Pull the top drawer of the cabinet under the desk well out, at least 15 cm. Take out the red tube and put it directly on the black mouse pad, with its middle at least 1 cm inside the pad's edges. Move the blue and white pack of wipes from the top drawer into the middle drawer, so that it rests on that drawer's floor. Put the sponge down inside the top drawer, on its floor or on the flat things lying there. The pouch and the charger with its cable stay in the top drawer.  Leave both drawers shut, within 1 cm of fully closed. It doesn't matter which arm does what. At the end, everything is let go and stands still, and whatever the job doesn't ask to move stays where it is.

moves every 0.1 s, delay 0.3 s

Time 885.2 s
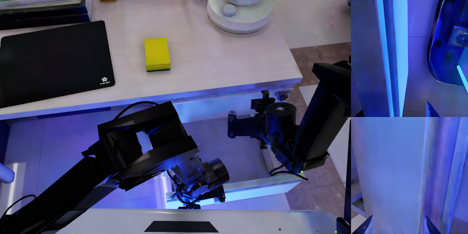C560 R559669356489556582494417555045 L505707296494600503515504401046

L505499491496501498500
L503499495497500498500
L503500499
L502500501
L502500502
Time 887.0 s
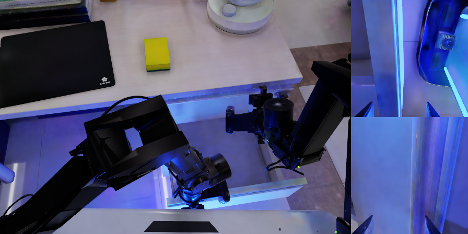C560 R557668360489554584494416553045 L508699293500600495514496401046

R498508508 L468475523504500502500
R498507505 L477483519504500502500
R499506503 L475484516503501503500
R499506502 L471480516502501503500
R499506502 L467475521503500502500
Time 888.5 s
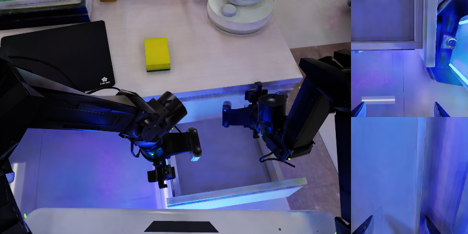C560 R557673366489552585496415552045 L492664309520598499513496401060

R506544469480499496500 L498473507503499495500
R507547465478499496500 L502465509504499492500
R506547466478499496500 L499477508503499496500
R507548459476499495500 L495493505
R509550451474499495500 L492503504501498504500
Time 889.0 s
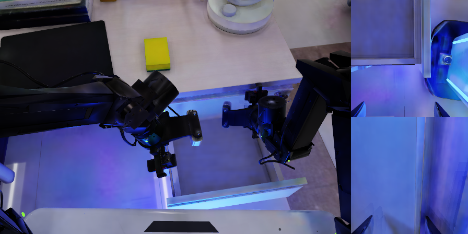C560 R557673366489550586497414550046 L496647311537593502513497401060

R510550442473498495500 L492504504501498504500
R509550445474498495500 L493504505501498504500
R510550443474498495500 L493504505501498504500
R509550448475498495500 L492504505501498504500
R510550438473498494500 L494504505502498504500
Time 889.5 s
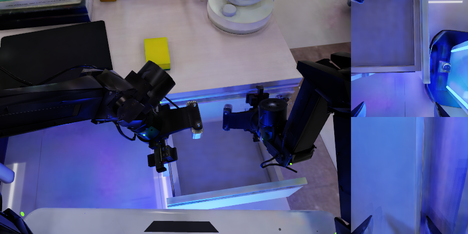C560 R557673363489552585498415552047 L497645311540592501512496401060

R510549444474498494500 L496502503501499503500
R511549436473497494500 L498501502
R509549443473497495500
R511549436472497494500
R510549443473497494500
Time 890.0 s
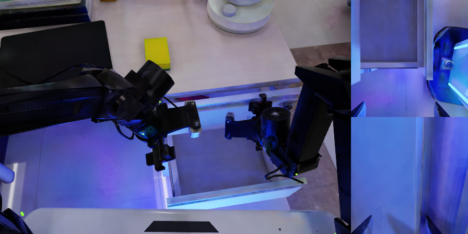C560 R558673356490553584498415553047 L495645312537593503514497401060

R511549435472497494500
R510549441472497494500
R509549447473497494500
R507535458475497495500
R506520464476496495500
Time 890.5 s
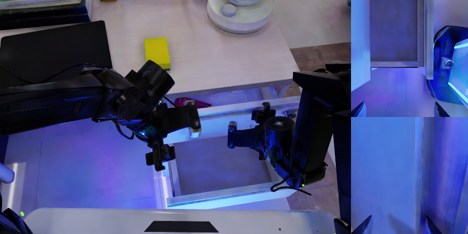C560 R559673347490555583498417555047 L495645312536593503514498401060

R505508470479496495500
R504508478485497497500
R503496488487499497460
R501482496488499498461
R501476499488499498475
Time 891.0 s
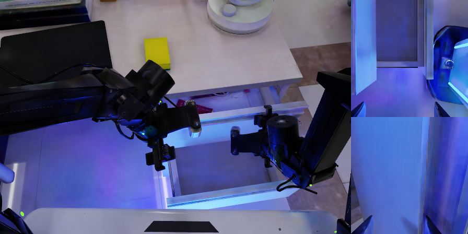C560 R560672342491568573493427568046 L495645312536593503514498401060

R501476501485500498494
R500476501480500497500
R500480500481500497500
R500490507480503499500
R499495517479506501500
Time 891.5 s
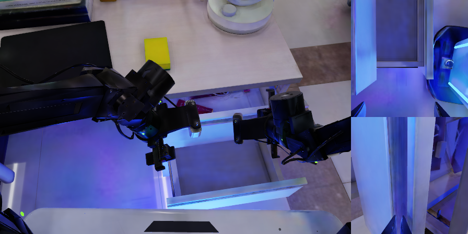C560 R560659345492577563491437577004 L495645312536593503514498401060

R498498512485505502500
R498506511485507503500
R497513518482510503500
R497523515484514504500
R500535500486515505500
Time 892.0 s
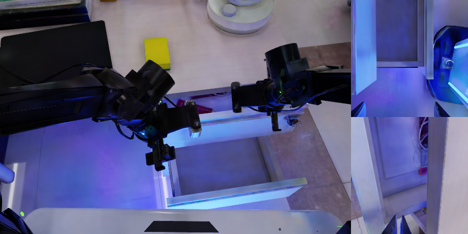C560 R559653354496591541497459591003 L495645312536593503514498401060

R501534492489512504500
R499520485491514505500
R499509479492518505500
R499506468491521505500
R499507454488521505500
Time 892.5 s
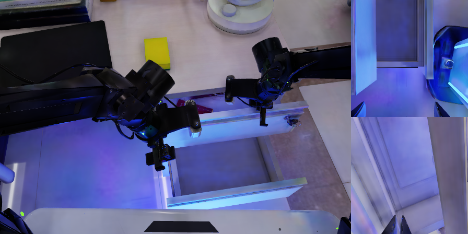C560 R559665356498597526518475595003 L495645312536593503514498401060

R501509443486520504500
R502510437484519503500
R500511444485514502505
R499510445485514503505
R500508444487516503505
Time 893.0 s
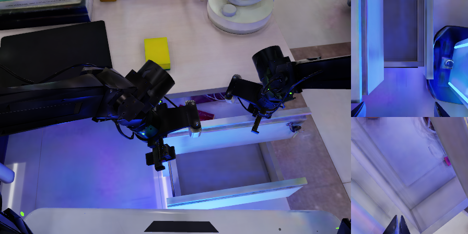C560 R559664345500597526548477585002 L495645312536593503514498401060

R501507450488514503500
R501507449487514502500
R501506446487516503500
R501505451488513502500
R501506448487514502500
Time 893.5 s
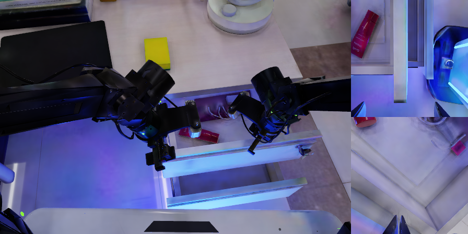C560 R559665330502598519564484575002 L495645312536593503514498401060

R501506445487516502500
R501505451487514502500
R502505449486514503500
R502504449488514503500
R501504451488514502500
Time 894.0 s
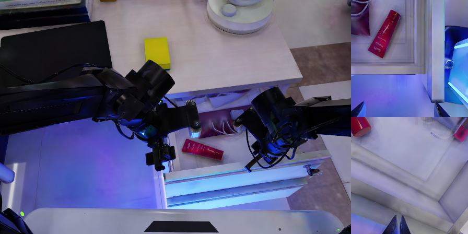C560 R558665313503599512581490558002 L495645312536593503514498401060

R501504462488509502500
R501503467489508502500
R502502470491507501500
R502502471491507501500
R503503471491506500500
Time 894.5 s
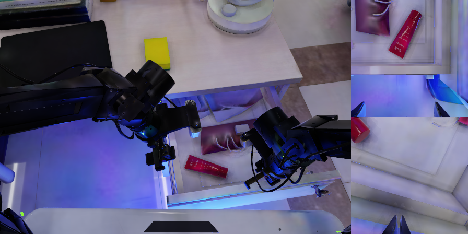C560 R558665301501600507589496544002 L495645312536593503514498401060

R502503472491505500500
R502502473491504500500
R503502474491504500500
R503502475491504500500
R503502475491504500500
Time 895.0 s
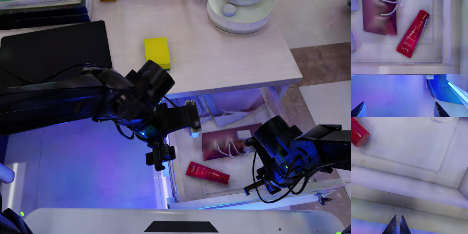C560 R557665295501600505593497536003 L495645312536593503514498401060

R502502478491502501500
R502502481491501501500
R502502483492500500500
R502502484492500500500
R502502484492500500500
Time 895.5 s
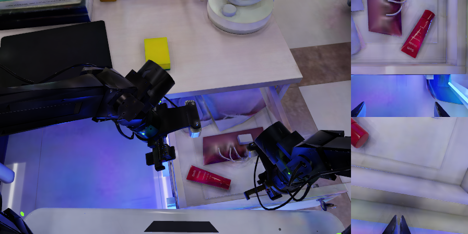C560 R557665292500600504595499532003 L495645312536593503514498401060

R502502484492500500500
R502502486493500500500
R502501490495500500500
R502501494
R501501494
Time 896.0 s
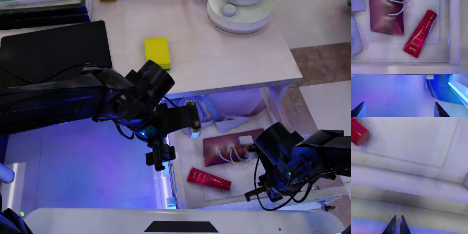C560 R557665290500600500595500532003 L495645312536593503514498401060

R501501494
R503494508498500500540
R505487521499500500540
R506483533502499500540
R503488531506498500540
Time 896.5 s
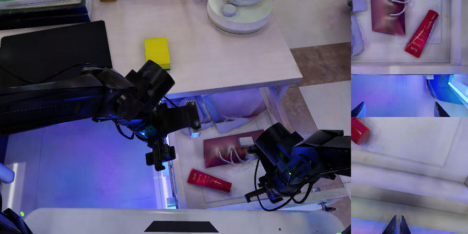C560 R558665290500600498595501531009 L495645312536593503514498401060

R506493535512496502540
R510494541518496505524
R507494540518496505508
R507493542519496505500 L510512498499505500500
R509492546521495506500 L519523496499510501500
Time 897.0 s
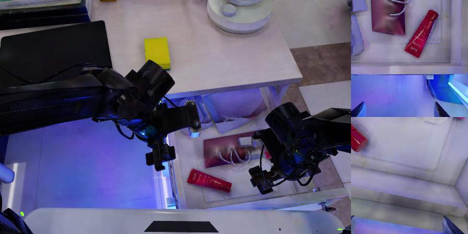C560 R561661299495600499594505532086 L495645312536593503514498401060

R508492542519496504500 L518520496499510500500
R508491544520496504500 L520518496499511499500
R510491547522496506500 L524521496498512499500
R510491542519497504500 L520518495498510499500
R509490543520496504500 L520519495498511499500
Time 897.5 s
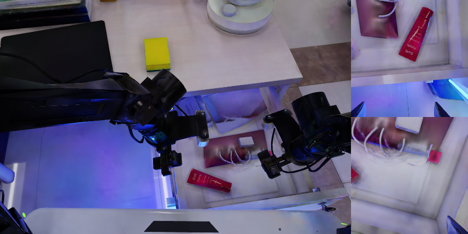C560 R564661310485597516592508538086 L500653311534594498505496400060

R512489548522496505500 L524522496498513499500
R511489542519497503500 L519519494498511499500
R510488542519497503500 L517518493498510499500
R511488541519497504500 L519518495498510499500
R512486543520498503500 L519519494498510500500
